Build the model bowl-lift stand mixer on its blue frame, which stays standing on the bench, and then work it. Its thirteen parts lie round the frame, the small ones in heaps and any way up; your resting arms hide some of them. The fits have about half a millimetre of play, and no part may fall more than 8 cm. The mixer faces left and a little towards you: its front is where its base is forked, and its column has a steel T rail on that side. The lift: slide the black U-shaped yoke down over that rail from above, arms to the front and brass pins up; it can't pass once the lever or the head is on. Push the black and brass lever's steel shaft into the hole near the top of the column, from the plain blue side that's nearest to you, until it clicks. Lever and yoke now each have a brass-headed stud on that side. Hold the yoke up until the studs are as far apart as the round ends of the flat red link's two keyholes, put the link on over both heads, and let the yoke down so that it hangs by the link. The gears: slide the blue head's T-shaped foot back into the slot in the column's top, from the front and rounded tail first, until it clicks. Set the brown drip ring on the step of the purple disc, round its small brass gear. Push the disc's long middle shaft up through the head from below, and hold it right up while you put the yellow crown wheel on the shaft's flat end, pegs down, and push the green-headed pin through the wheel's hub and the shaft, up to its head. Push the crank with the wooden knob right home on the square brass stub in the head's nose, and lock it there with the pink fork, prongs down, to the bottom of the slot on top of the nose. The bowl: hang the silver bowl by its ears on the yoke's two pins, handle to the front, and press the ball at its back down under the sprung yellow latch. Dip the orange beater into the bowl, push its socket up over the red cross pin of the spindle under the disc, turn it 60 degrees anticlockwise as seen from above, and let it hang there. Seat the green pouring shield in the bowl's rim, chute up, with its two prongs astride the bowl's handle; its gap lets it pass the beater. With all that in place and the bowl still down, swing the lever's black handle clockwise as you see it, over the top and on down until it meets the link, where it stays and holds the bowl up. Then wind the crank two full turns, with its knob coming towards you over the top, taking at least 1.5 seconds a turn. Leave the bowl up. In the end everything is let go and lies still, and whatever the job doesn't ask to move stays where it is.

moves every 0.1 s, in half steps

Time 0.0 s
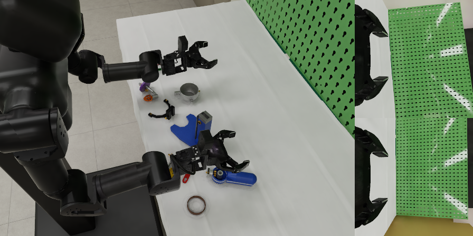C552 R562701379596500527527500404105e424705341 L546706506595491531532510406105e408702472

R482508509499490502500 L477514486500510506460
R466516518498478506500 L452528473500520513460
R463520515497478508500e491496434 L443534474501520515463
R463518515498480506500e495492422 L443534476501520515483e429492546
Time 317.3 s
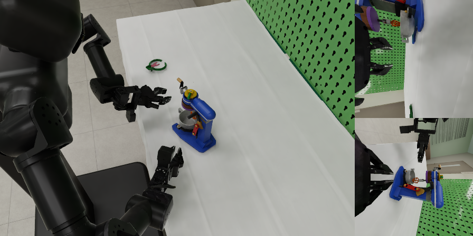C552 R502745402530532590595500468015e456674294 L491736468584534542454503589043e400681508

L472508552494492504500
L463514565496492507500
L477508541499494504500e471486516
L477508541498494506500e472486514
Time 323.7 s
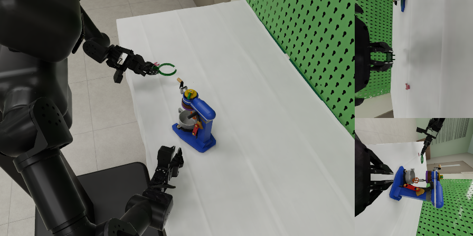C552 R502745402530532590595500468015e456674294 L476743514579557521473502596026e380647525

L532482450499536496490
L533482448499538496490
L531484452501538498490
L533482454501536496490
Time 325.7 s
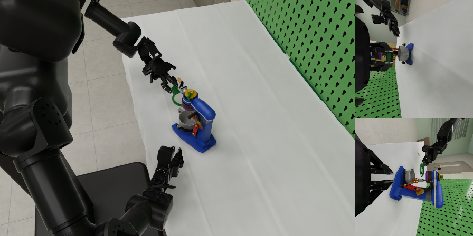C552 R502745402530532590595500468015e456674294 L499732469556552435575502566026e396657523

L511494487501510498490
L511494487501508498490e508514494
L508496488500508500490
L506498487498508499490
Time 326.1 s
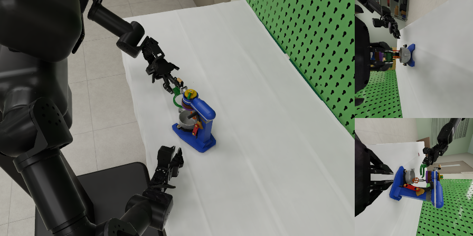C552 R502745402530532590595500468015e456674294 L500730467552552432579501561026e398659522

L505500491500506500490
L506498496
L504498499
hold
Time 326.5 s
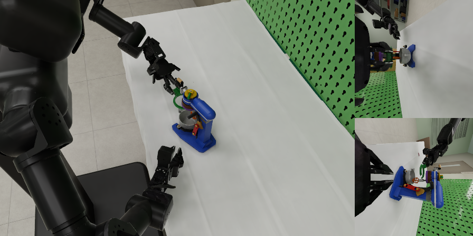C552 R502745402530532590595500468015e456674294 L501730466551552431580501560026e400660522

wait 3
L512500483
L524500466498500499490
L532496456
L531496458
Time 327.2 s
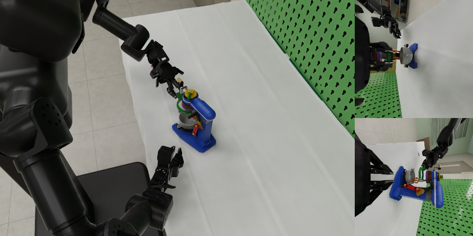C552 R502745402530532590595500468015e456674294 L505731460551551431580502560026e403662520

L519498464
L507500468
L498508476
L492514480
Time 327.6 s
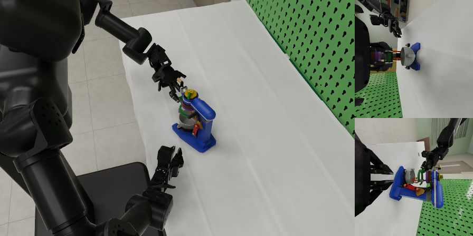C552 R502745402530532590595500468015e456674294 L507731455551551431580501560026e406664519

L492520491
L494524494
L496524499
L497522497
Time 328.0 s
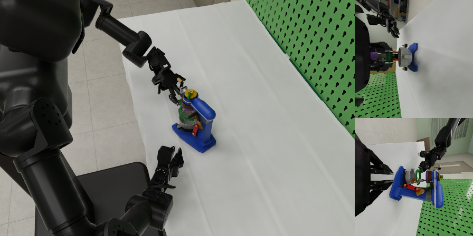C552 R502745402530532590595500468015e456674294 L507735454551551431580501560026e406666518

L496518499
L495518496
L494520498
L495518496
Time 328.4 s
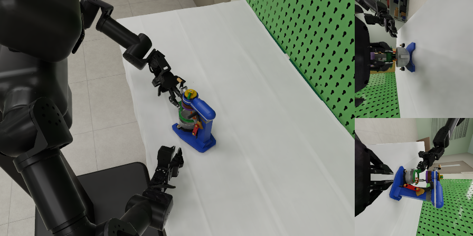C552 R502745402530532590595500468015e456674294 L507737454551551431580501560026e407667517

L496512499
L496506499
L496504499
L497504497
L497504497
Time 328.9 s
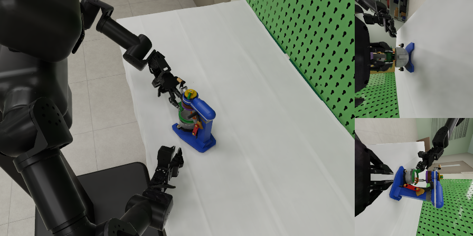C552 R502745402530532590595500468015e456674294 L507738453551551431580501560026e407668517

hold
hold
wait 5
L499502502
hold
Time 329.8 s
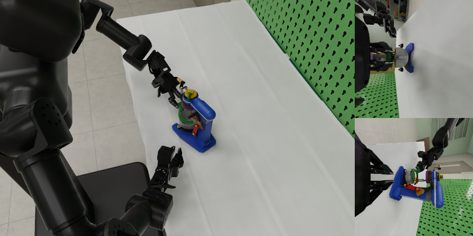C552 R502745402530532590595500468015e456674294 L506739453551551431580501560026e407668516

L499504502
hold
L498506499
L498508499
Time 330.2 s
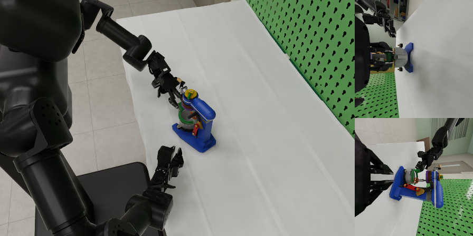C552 R502745402530532590595500468015e456674294 L506740454551551431580501560026e407668516

L500512500
L500514500
L498514499
L498516499
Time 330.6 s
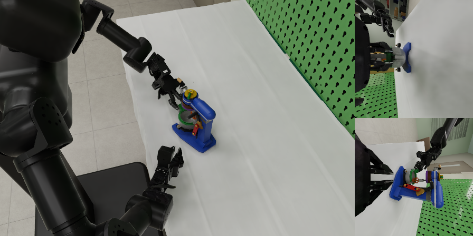C552 R502745402530532590595500468015e456674294 L506742454551551431580501560026e407670515

L498510499
L499504502
L499504502
hold
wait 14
